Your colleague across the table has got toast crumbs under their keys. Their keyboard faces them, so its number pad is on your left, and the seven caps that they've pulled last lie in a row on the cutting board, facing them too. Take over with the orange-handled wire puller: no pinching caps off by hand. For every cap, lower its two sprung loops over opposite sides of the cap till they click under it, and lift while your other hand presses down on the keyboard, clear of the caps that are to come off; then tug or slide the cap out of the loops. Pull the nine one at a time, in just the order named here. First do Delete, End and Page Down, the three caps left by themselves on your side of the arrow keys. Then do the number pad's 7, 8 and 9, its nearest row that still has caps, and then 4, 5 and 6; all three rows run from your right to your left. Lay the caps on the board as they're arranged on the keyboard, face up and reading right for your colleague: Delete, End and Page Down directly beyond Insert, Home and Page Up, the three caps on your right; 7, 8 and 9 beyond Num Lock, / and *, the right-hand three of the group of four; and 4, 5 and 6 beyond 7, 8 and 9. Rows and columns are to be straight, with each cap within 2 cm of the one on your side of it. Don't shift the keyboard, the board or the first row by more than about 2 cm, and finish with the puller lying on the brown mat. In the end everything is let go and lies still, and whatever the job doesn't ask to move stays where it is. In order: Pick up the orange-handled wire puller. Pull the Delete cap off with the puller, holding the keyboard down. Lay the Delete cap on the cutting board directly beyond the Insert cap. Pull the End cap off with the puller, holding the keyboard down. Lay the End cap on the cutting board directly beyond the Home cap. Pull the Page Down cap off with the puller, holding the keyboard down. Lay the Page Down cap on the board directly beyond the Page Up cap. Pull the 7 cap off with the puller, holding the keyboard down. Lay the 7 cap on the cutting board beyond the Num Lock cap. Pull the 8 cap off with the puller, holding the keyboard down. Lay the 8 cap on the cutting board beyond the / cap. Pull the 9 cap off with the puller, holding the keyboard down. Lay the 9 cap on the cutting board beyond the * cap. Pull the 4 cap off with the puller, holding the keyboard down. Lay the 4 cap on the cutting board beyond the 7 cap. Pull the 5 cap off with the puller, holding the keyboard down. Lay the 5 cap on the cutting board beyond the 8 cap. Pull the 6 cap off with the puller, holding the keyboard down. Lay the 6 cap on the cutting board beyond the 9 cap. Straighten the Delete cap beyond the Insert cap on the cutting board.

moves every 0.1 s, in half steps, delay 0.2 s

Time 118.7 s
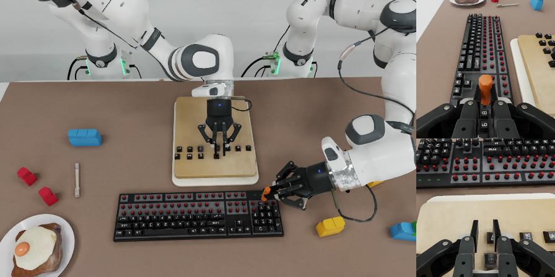C554 R511700377504567426400502497022e411596452 L538687338417556497496499600013e642642450

R540486455501498506500
R555498445503500505500 L499502498
R567512437504500504500
R572520430504500504500 L499504498
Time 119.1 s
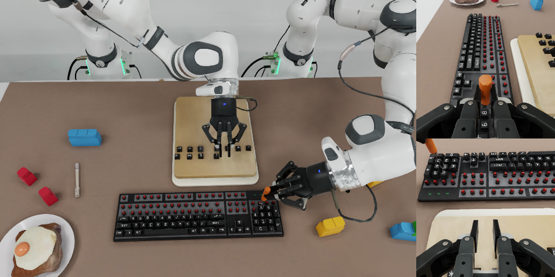C554 R516695372504566425400502496022e413598451 L538687338417556497496499600013e642642450

R577522426504500504500 L499506498
R556522443504500504500 L499506498
R558518442504500504500 L499506498
R559514439503500505500 L496508497
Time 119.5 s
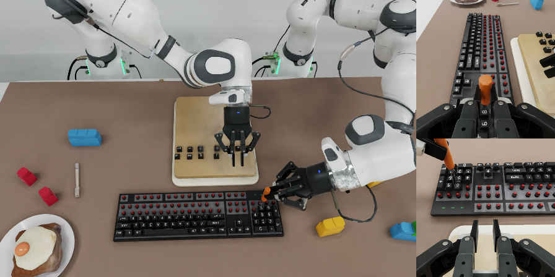C554 R526696363504566425400502496022e418606446 L539688338418557497496499600013e642642450

R561510434 L496510497
R562514433 L497512499
R557526440 L497512499
R549534446 L497510499
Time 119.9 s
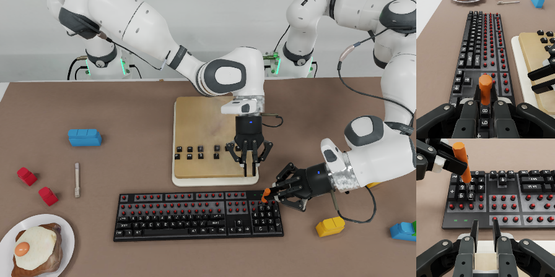C554 R534696356505566425400502495022e425615443 L539689338418557497496499600013e642642450

R536544455 L498512501
R526548462 L496516502
R516548470 L496518502
R511542477 L496520502
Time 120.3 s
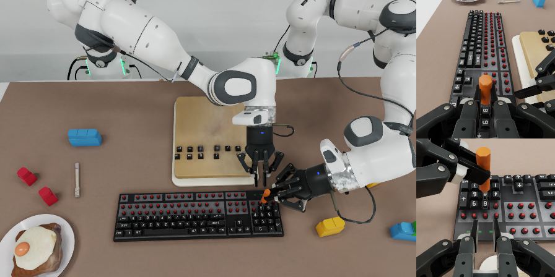C554 R540701351504568426400502496022e431624441 L539689338418557497495499600013e641642450

R506528481 L496518502
R505520484 L496516502
R504514485 L496516502
R502508486 L496510502
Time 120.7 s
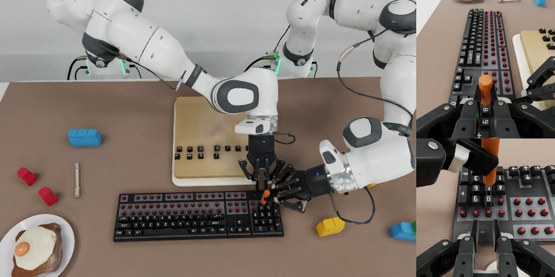C554 R541708350503568427400501497022e433629441 L539691338418558497495499600013e641643449

R502508486 L496506500
R503508487 L496504500
R504508487 L496504502
R504510487 L496504502
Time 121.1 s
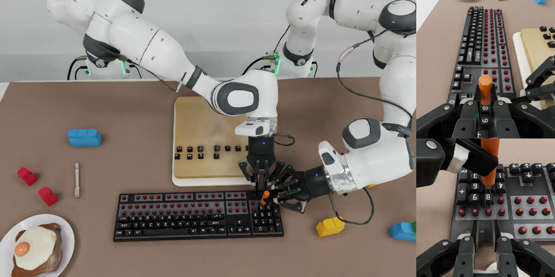C554 R541709349503568427400501497022e433630440 L539692338419558497495499600013e641643449

R504510487 L496504502
R504510487 L496504502
R504510487 L498504501
R504510487
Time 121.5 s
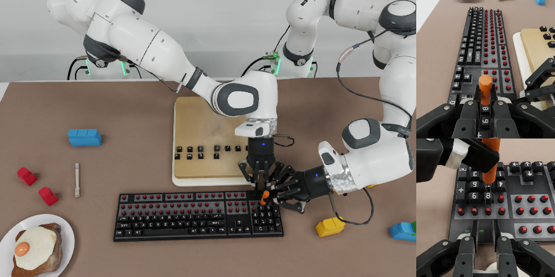C554 R541710349503568427400500496022e434630440 L539692338418557497496499600013e641643449

R504510487 L498502501
R506510486
R505510488
R505510488
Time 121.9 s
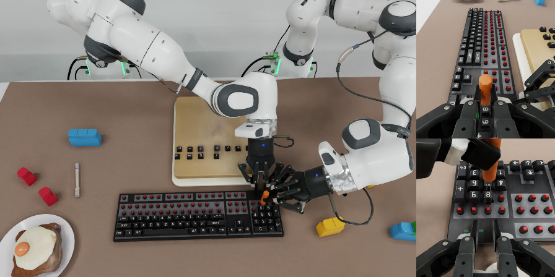C554 R541710349503568427400500496022e434631440 L538692338418557497496499600013e642644449

R505510488
R505510488
R505510488
R504510491
R502510495
R501510497
R500510500
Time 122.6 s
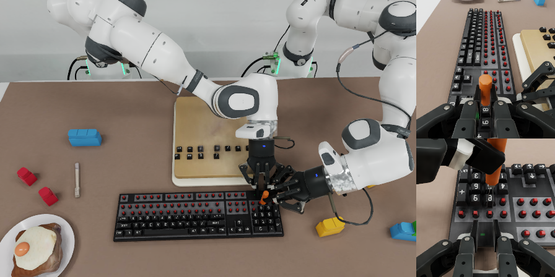C554 R541710348503567425400499496022e434632440 L538692338418557497496499600013e642644449

R499510503
R497510504
R497514504
R497518504
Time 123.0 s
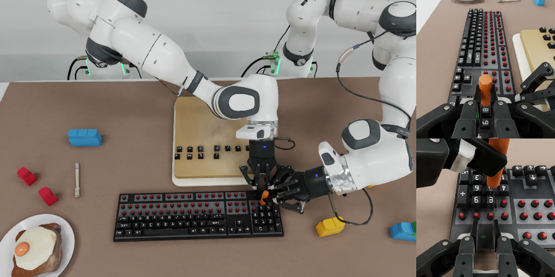C554 R541710347503566425400500496022e435632440 L538692338418556497496500600013e642644449

R497522504
R497526504 L501500502
R497526504 L501496502
R497526504 L501490502
R498526505 L501482502
R498526505 L501472502
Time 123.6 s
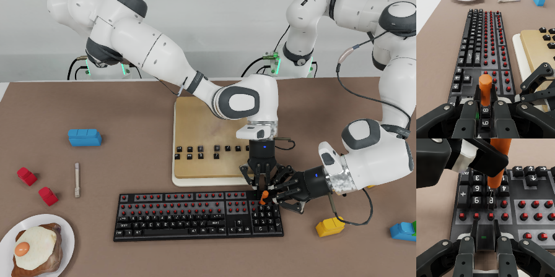C554 R542710347503566425400499496022e435633440 L538691338417556497496500600013e642644449

R496526506 L501460502
R496526506 L501450502
R496526506 L503446501
R496526506 L504444503
R496522506 L506454504
R496516506 L512466505504500496490
